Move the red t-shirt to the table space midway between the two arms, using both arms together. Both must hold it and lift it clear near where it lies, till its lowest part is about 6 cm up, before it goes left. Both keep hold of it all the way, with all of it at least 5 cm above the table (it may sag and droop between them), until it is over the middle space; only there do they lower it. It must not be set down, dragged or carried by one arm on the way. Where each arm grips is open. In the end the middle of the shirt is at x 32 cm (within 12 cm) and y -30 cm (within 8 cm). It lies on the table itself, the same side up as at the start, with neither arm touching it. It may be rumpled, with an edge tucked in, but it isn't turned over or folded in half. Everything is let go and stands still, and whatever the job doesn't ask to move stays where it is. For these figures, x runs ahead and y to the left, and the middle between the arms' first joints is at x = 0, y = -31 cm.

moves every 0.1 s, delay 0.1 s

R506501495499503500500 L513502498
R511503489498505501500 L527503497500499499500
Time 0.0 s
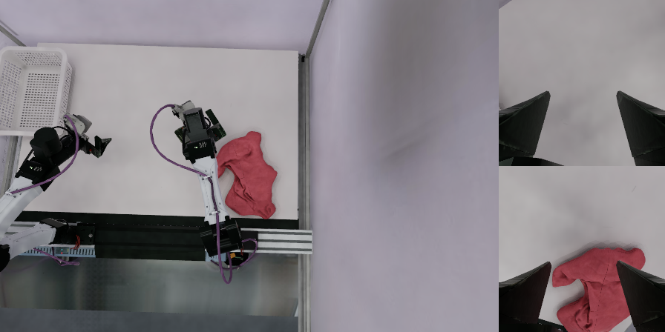C579 R460776328484583553586485549087 L368773329548549573580510441088

R517504484497508501500 L539505496
R521502480497511502500 L547504497501497498500
R524496480499512503500 L545501501502495497500
R523494480499513503500 L544496504504493496500
R522496479499513503500 L545491507505492495500
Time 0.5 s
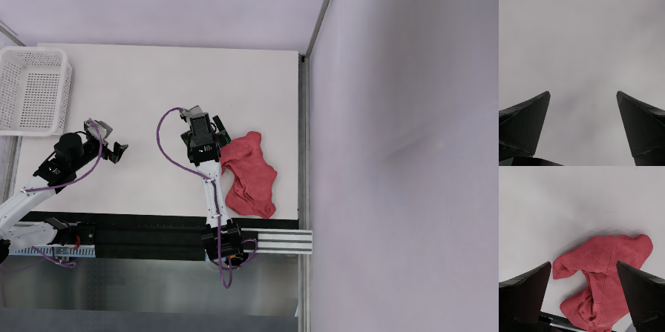C579 R465779322487586550590488543087 L382779324548553570578509439088

R522499479498513502500 L547485508506492494500
R516500483498510502500 L535480511507493494500
R517499484498510502500 L535480511507493493495
R518499484498511502500 L537483509506493493495
R521500480497512502500 L546485507505493493500
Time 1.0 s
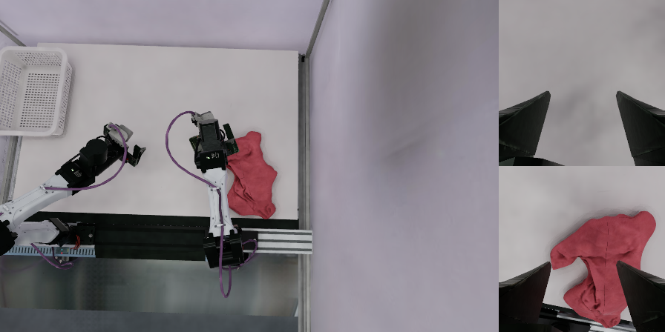C579 R472780316491587548594492532087 L396782323545552572581510442085

R516499483498510502500 L539486505505495494500
R516499483498510502490 L538486506505494494493
R516500482498511502490 L538485507505493494493
R520502479497512502492 L547485506505493493495
R516500483498510502500 L539486504504495493500
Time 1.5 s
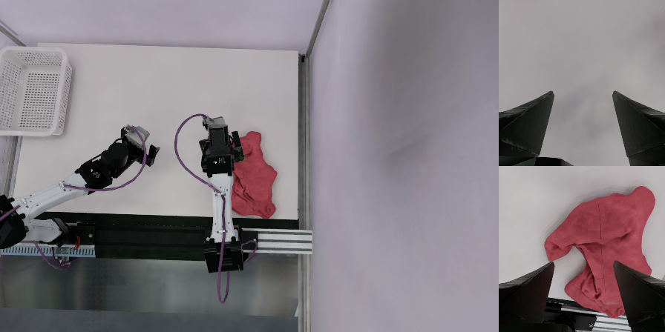C579 R479781310496589545598494520078 L413784322544551574583510445077

R515500483498510502491 L537488503504495494491
R516501482498511502491 L537489505504494494491
R519503479497512502493 L547488505504494493493
R515502483497510501500 L539490502504495494500
R514501483497510502492 L538492500503495495492
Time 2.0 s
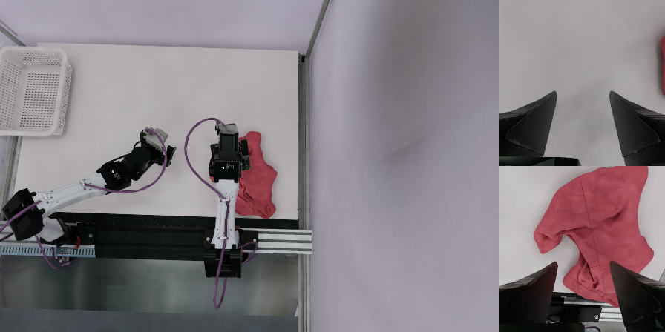C579 R485783305500591542599496509069 L426785321543549576584508447069

R515503482497511502492 L537492502503494495492
R519504478496513502494 L546491503503494494494
R514502482497510502500 L535493500502495496500
R513502483497510502495 L533498498501495497495
R513503482497511502495 L533499498501494498495
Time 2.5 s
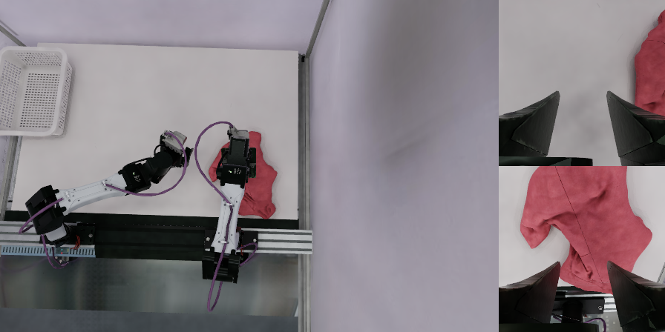C579 R491784299504592538600497497061 L441787320543547578586506449061

R517505478496513503500 L542497500502494497500
R512503482497510503500 L533498498502495497500
R512503482497510503500 L532501496501495498500
R512504482497511503500 L531501497501494498500
R513505480497512503500 L538498500501494497500
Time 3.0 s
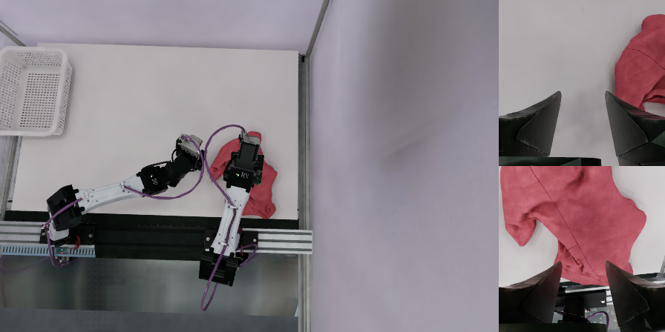C579 R497786294507594534599498485057 L454789319541545579587505452057

R509503484498509503500 L528499498501495498500
R506502487498508503500 L522501496500496500500
R505501489498507503500 L517500497501495500500
R506502488498507503500 L518497500501495499500
R505503488498506503500 L517498499501496499500
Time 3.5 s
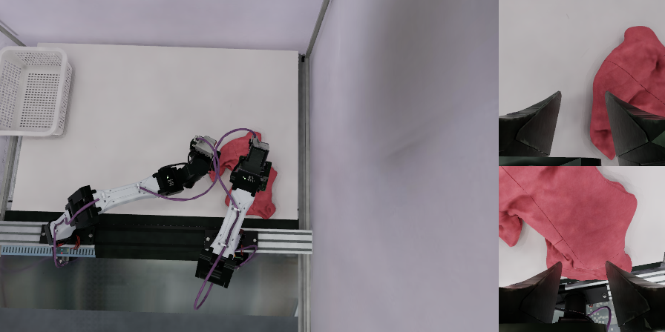C579 R501788289509595530597499474057 L465790319540544581589503454057

R503503490498505502500 L512500497501497500500
R501502491499503502500 L510499498501497500500
R501501492 L509497498
R501501492 L510495499
R501500492 L510496498
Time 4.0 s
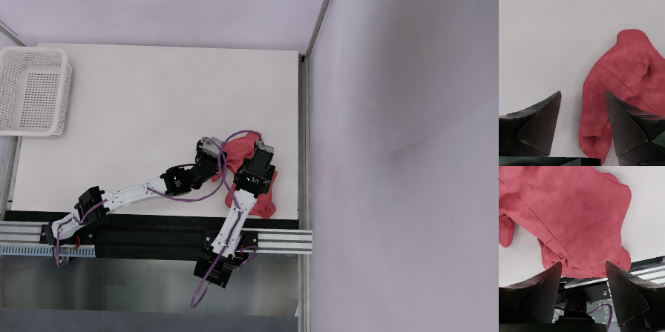C579 R503789287509596528595500470057 L470792318539544581590503456057

R501500493 L510497497
R501499494 L507497497
R500499495 L504497498
R499499497 L501496498
R498499497 L501494500
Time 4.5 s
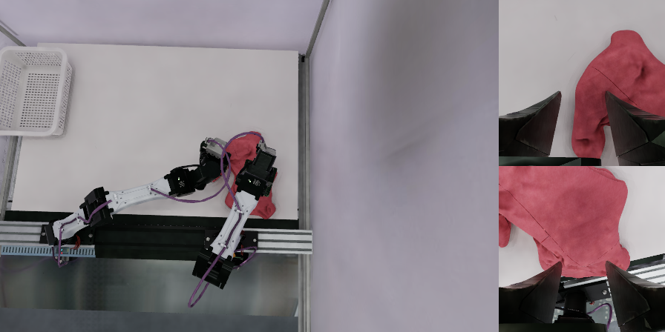C579 R504790285509596528595500468057 L473792318539544581590503456057

R498499497 L502494500
R498499497 L502493500
R498498497 L502493500
R498498497 L501494500
R499498497 L501494500
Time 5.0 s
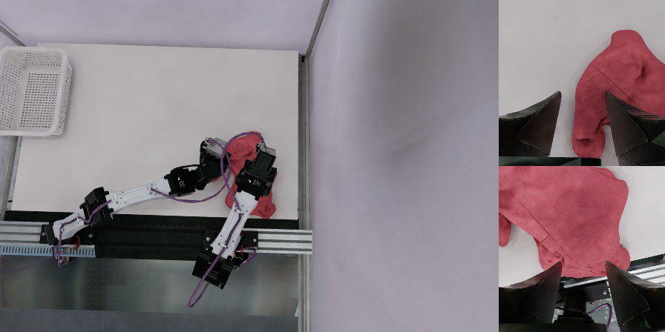C579 R504790285509596528595500469057 L473792318539544581590503456057

R499499497 L502494500
R499499497 L502494500
R499499497 L502494500
R499499497 L501494500
R499499498 L501494500
R498499498 L501495499
R498499498 L501495499
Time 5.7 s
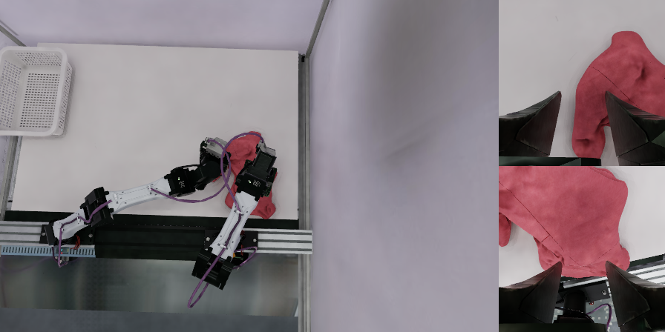C579 R504789285509595528595500469057 L473792318538544581590503456057

R498499497 L502495499
R498499498 L502495499
R499499497 L502495499
R499499498 L501496499
R498499497 L501497499
R498499498 L501497499
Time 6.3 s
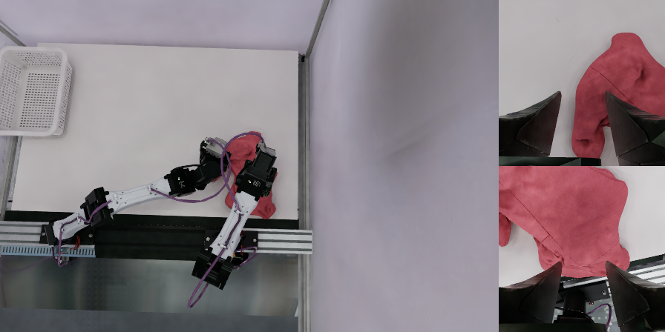C579 R504789285509595528595500469057 L473791318538543582590503457057

R498499498 L501498499
R499499497 L501498499
R498499498 L501498499
R498499498 L501498499
R498499498 L501498499
R498499498 L501498499
R499499497
R499499498
R499499498
hold
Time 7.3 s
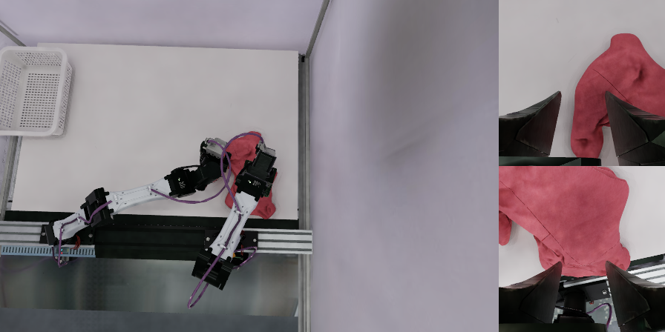C579 R504789285509596528595501469057 L473791318538543582590503457057

hold
hold
hold
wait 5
R503510499 L504510500502501499500
R507519497 L509520499503501498500
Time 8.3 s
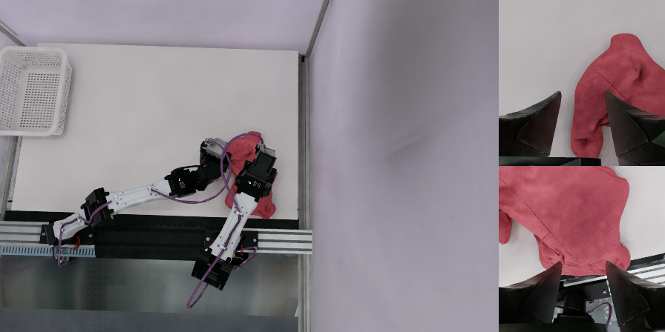C579 R504789284508596528595501469057 L473791318537543582590503457057

R507528498 L509532500503501498500
R506530503 L505544499
R505525510504499498500 L501545499
R505522512504499498500 L499538501
R505518511504500498500 L496534501501501503500
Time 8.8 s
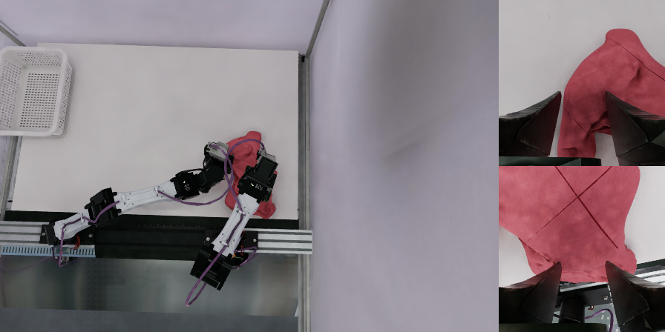C579 R504798281507596526595502469057 L477798317540538584591499458057

R504518509 L494536499500501505500
R503516506 L493536499499502507500
R502515504 L493536498498502508500
R501514503499500500460 L491535498498502509460
R501513502499500500460 L490533497498502510460
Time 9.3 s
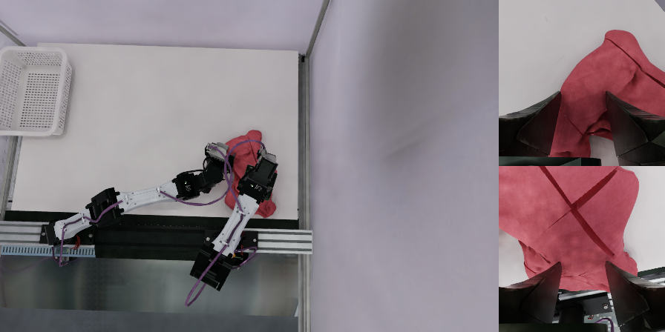C579 R505800283508595530595502469052 L478799318541534585591495458053

R502512501498500499460 L489533498498502511460
R505511498496501498480 L487536498497502512479
R505510498496501498486 L489535498496503511485
R505509498496501498492 L490533497496504510489
R505509498496501498492 L490532497496504510489
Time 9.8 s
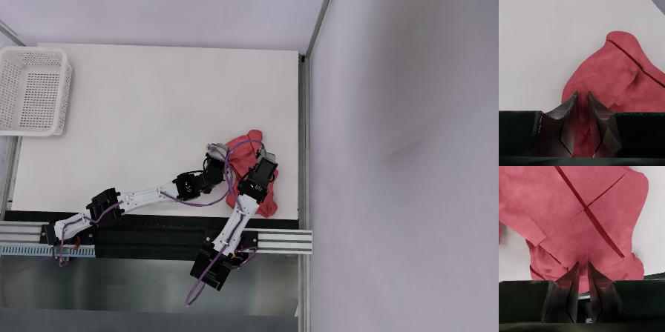C579 R504800284506595532595505470009 L478799318540533586591496459012

R505508498496501498492 L490532497496503511489
R505501498497501497492 L490524497497504510490
R505494498498501497492 L490516497498503510490
R504479498500501497492 L490500496499503509490
R504465498501501496492 L489485496501503508490
R503446498504501495492 L488462496503503507490
R502433499506501495492 L486440496506503506490
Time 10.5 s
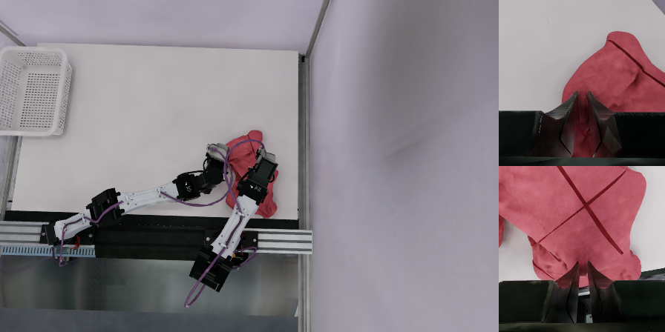C579 R504796284506595532595504470009 L478798318540533586591497459012

R500426499508501495492 L486420495508503503490
R500445500506501496492 L488425497507502500490
R498447498506501496492 L487418498508501498490
R496452497505501497492 L486422498508500498490
R496445498506501497492 L487422496508501498490
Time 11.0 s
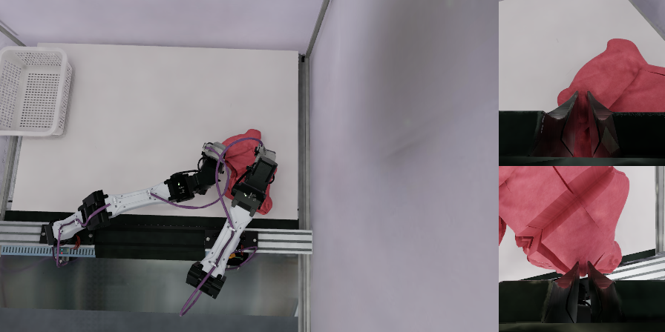C579 R504776283510592539595503470009 L476783317540530586590502457010

R497445501508502496492 L487422497509500497490
R496451501508502496492 L486422499509500496491
R497463501506502497492 L486430501507499496491
R499470502506503497492 L487439500506500497491
R502477505505503497492 L489450499505500497491
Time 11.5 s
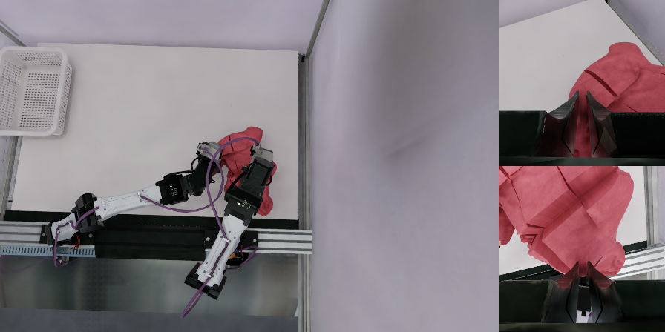C579 R501761281511590543596502471009 L474768316541524588590503457009

R503483507505503497492 L490459499504501497491
R504486509505503497492 L491463498503501497491
R504487510506503497492 L492464498503501497491
R505487511506503497492 L493464498503501496491
R505487511506502497492 L493464498503501496492
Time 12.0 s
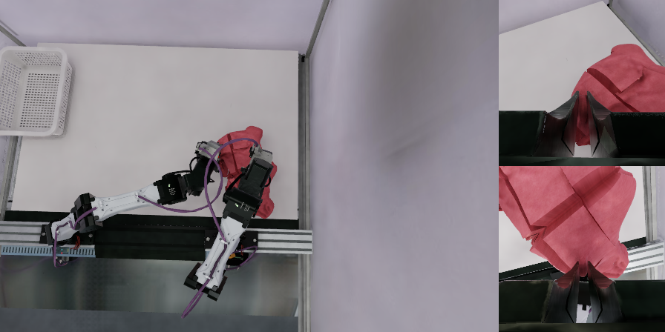C579 R501759279511590542596502471009 L473766316540523589591505458009

R505487511506502497492 L493463498503501496492
R505487511506502497492 L493464498503501496492
R505487511506502497492 L493464498503502496492
R505487511506502497492 L494463498503502495492
R505488511506502497492 L494464498503502495492
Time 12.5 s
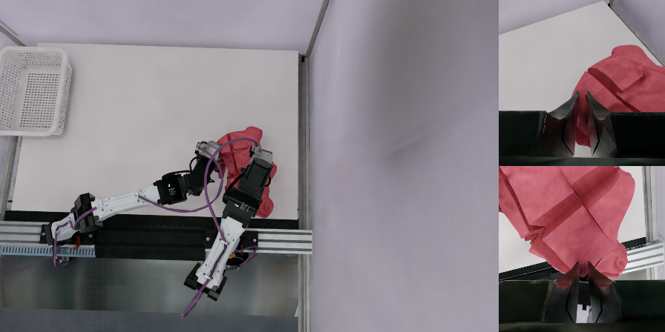C579 R501759280511590542596502470009 L473766316540523589591506458009

R504491510505502498492 L494464498503502495492
R504494509504502498492 L494464497502502495492
R504496508503502499492 L495465497502502496492
R504496508503502499492 L495465497502502496492
R505496508503502499492 L495465497502502495492
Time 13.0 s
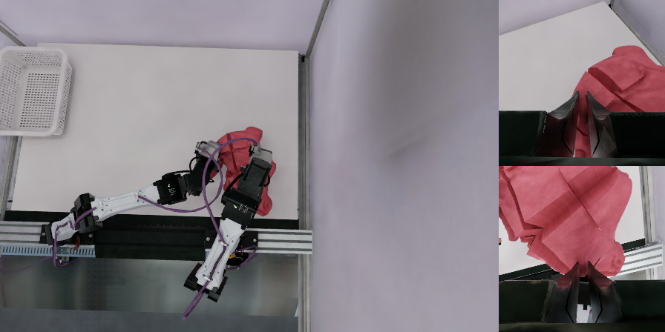C579 R500757280512589544595502470009 L473766316539523589591506458009

R504496508503501499492 L495465497502502495492
R504497507503501498492 L495465497502502495492
R504497507503501498492 L495465497502502495492
R505497507503501498492 L495465497502502495492
R505497507503501498492 L495465497502502495492
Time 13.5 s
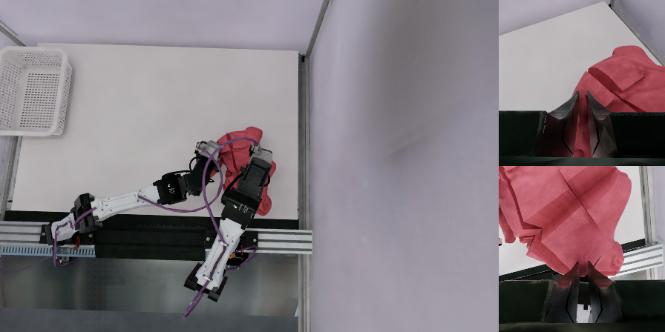C579 R500757280512589544595502470009 L473765316539523589591506458009

R505497507503501498492 L495465497502502495492
R505497507503501498492 L495467497502502496492
R505497507503501498492 L496473498502502497492
R505497507503501498492 L498486498
R504497507503501499492
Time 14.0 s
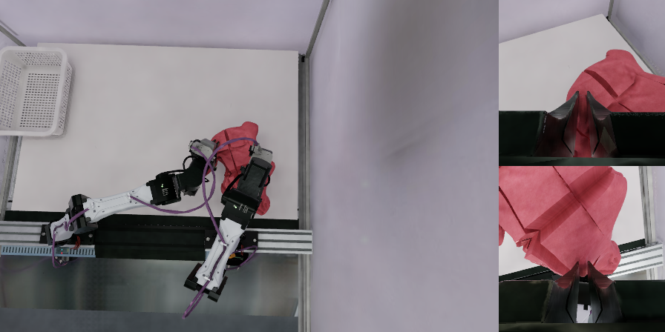C579 R500757280512589544595502470009 L471756316540519589591502459009

R504497506 L503507499
R503498505 L503508499
R502498505 L503508499
R502498504 L503508499
R502498504 L503507499
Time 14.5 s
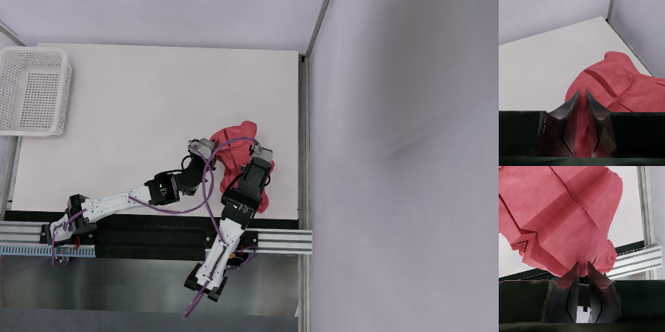C579 R501757281513588545595502470009 L471755316541519589591501458009

R502499504 L503508499
R502499504 L503508499
R502499504 L503507499
R501499503 L503507499
R501499503 L503507500
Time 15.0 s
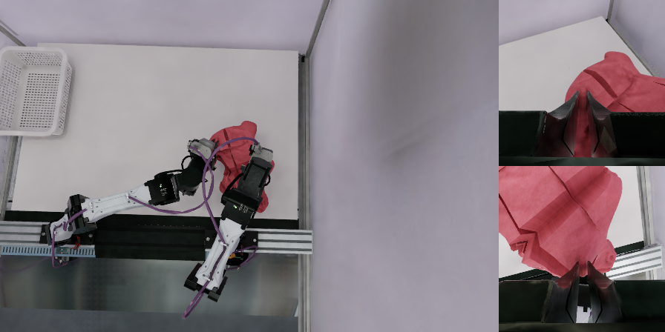C579 R501756281513588546595502470009 L471755316541519589591502458009

R502499503 L503507499
R501499503 L503507499
R501499503 L503507500
R501499503 L503507499
R492499504 L493507500
R483499505 L484507501
R471499507501499499492 L469507502500500502492
R465499506 L460499505
R474499502501503498492 L466492506501499497492
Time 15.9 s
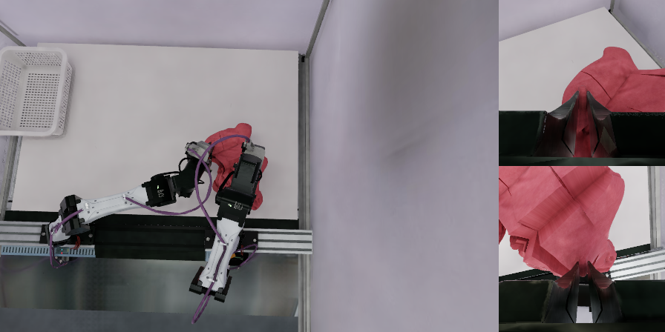C579 R494756284510588547597503474009 L466759314541522588590505457009

R475500499500505498492 L464489509501497496492
R475500498500505498492 L462492511501496496492
R469501499499502498492 L456501510500496498492
R467501500499501498492 L453503509499495499492
R470502501498502497492 L453500508499494497492
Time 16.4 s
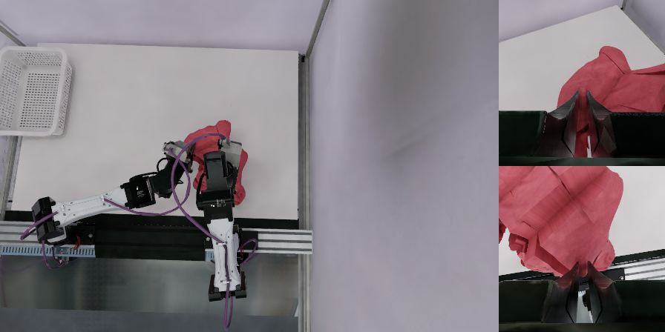C579 R479755287507586550598504479009 L450756314538522590591505460009

R471503501498502496492 L454499507499493497492
R472503500498501496492 L453501506499493497492
R472503500498501496492 L453503506499492497492
R473503500499500496492 L452505507499491498492
R472503501499499495492 L451505507499490498492
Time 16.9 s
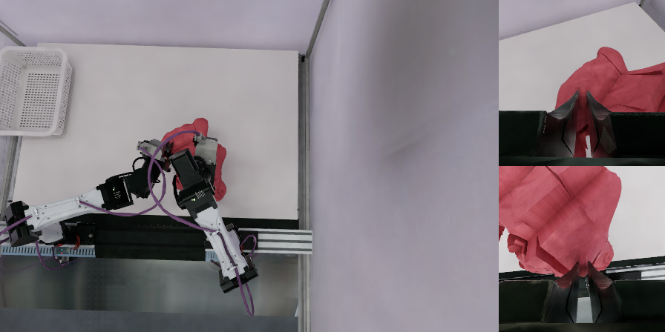C579 R462755289504586551599505485009 L433755314533523591593505465009

R472503502499499495492 L450505507498490498492
R472502504499498495492 L450507506498490498492
R471503505500498495492 L449509505498491499492
R471503504500498495492 L449511505497491500492
R470502504500498495492 L449514504497492502492
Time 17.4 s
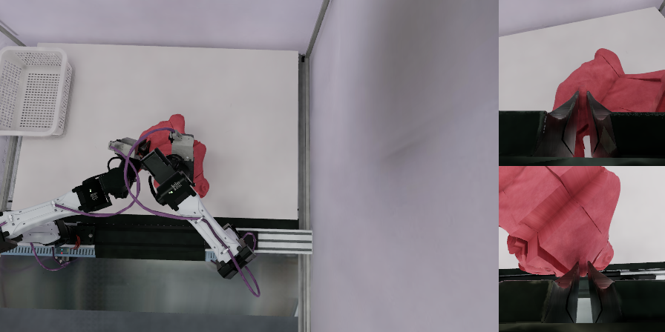C579 R447756291500586551600505491009 L415752315526522594596502473009

R470502505500498494492 L450514505497492502492
R470502506501498494492 L450516505497493503492
R471503505501499494492 L452517505496494503492
R473511506499500494492 L455526506495496503492
R474518507498501494492 L459535507493498503492
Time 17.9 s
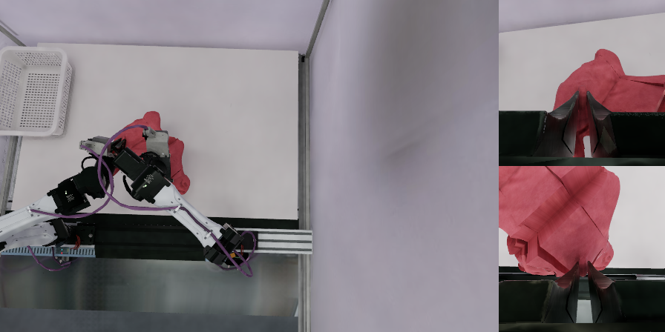C579 R429756294497586551600505497009 L395751316517522596598501482009

R478524507496501493492 L464541508492499503492
R486533508494501493492 L475549511491501504492
R493537510493501494492 L485554514490501503492
R499539510492501495492 L492555514491502503492
R506545511490501495492 L498556517491502502492
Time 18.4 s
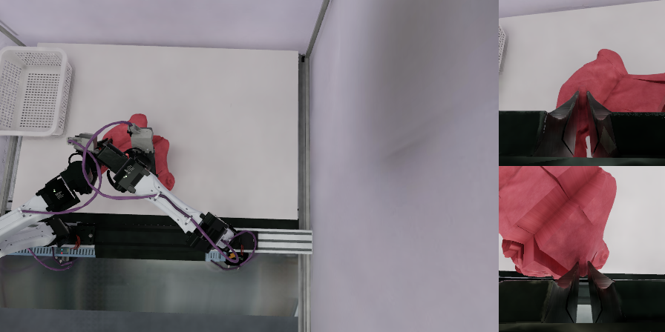C579 R417765298497588548600505498009 L382762319514530595599502485009

R512553511488500493492 L502559520490502501492
R514549508489499492492 L503554519491501501492
R516549509488498492492 L504554520491501501492
R516548510488497493492 L504554521492501501492
R517540506490497493492 L503544518493500500492
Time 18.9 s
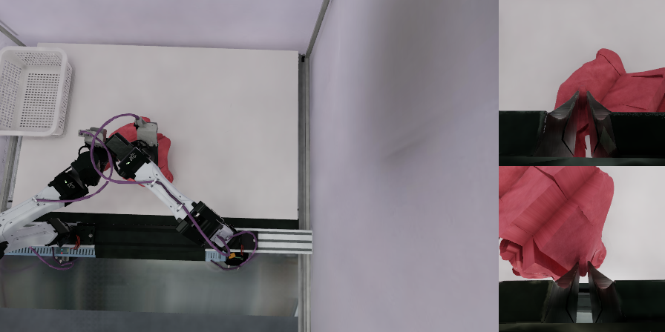C579 R415778305497591540600506494009 L381776325514538591599503483009

R518541505489496492492 L503545518493500500492
R518541504489496493492 L503543517494500500492
R520542505490496492492 L503544520495500499492
R521545507491497492492 L504547520495500500492
R521543505493497492492 L505544516495501500492
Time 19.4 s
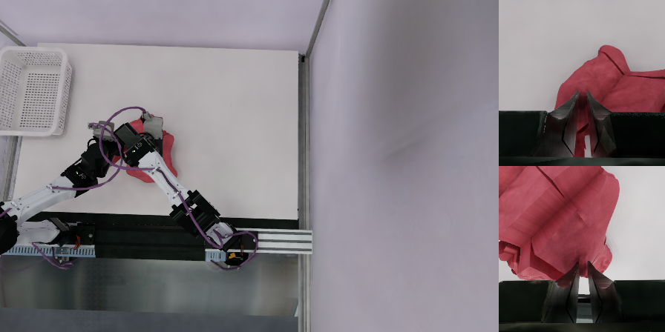C579 R416788311495594535600507494009 L382787332512542590599503486009

R522542504493497491492 L506541514496502500492
R523541502493498490492 L507534511497503499492
R523540502493498490492 L509529509497504499492
R523535500494499490527 L510525504496505500527
R521528499495499492527 L510524500495506501527
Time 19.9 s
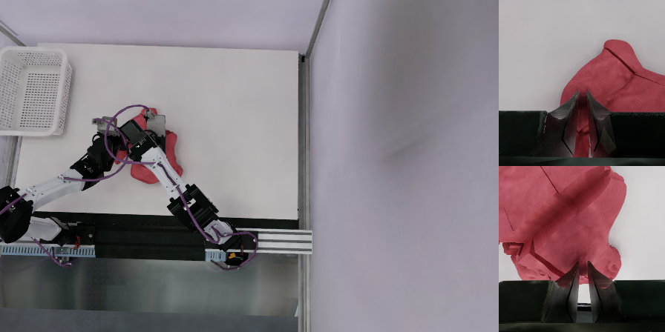C579 R417795314495594533600507496010 L380795338508542591599502490010

R519523498496500492524 L509523498494506501523
R519518491495498492500 L505520499496503501500
R519516487494498491500 L503519499496502502500
R520517485493498491500 L502519500496501502500
R520517484493498490500 L502519500496501502500
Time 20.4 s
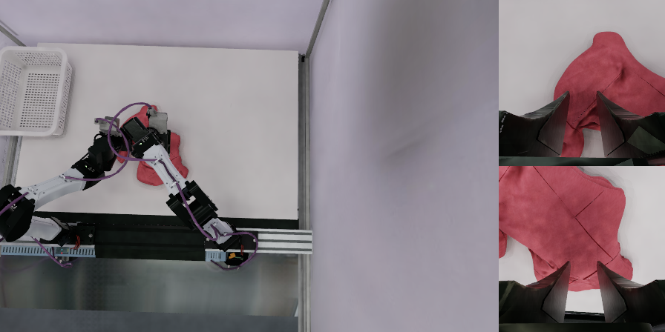C579 R417797318494594535600508495035 L383796337513543589599501485035

R521507484493498490520 L501509499496501502520
R522496484493498490520 L500498499496501502520
R527479482493498491535 L495480496497501502536
R532462482493497491522 L491461493498501501522
R540454481494497492527 L484451489499501500528
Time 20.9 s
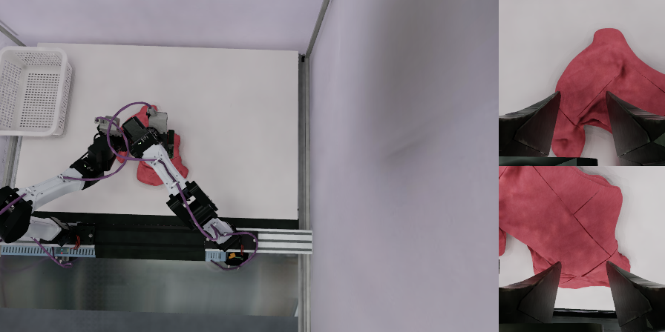C579 R417794318495594534600507495066 L382793336513545588599502484066

R548451478494498492514 L479453486498500501513
R552457474494498492510 L476472483496500503509
R550465473493497492500 L473489483494500505500
R542478474492496492500 L477502486493500505500
R536487475492496493500 L481507489493500505500
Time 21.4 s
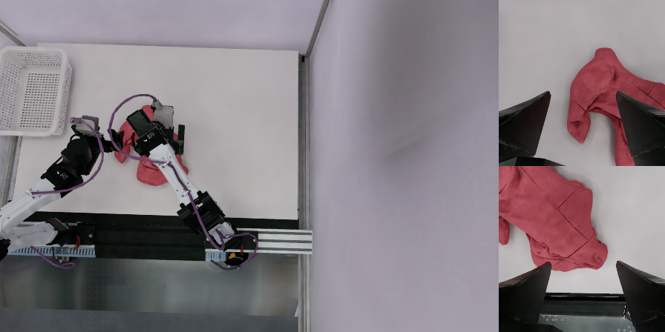C579 R427779318497593536600506493086 L376772331516540590599499483086

R527493477492496493500 L488513494493500504500
R521496478493496494500 L492516497494500504500
R518497479493496495500 L495516500495500503500
R516497480493496495500 L496514501496500502500
R516497480493497496500 L497513502496500502500
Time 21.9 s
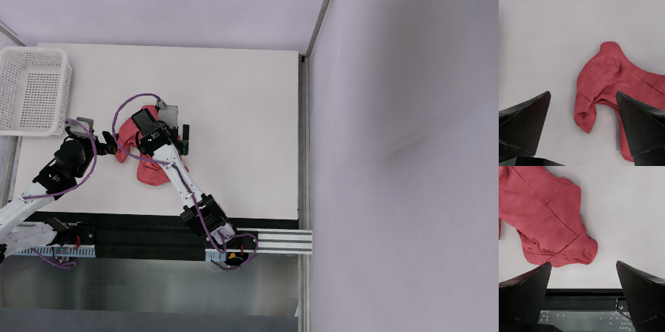C579 R431777317499594534600504494086 L373771328515543589599501483086

R516497481494497496500 L496513502497500502500
R515497481494497496500 L496513503497499502500
R515497481494497496500 L496512503497499502500
R515497482494497496500 L496512503497499502500
R515497482494497496500 L496512503497499502500
R515497481494497496500 L496512503497499502500
R515497481494497496500 L496512503497499502500
R515497482494497496500 L496512503497499502500
R515497482494497496500 L497512503497499501500
R515497481494497496500 L499511502
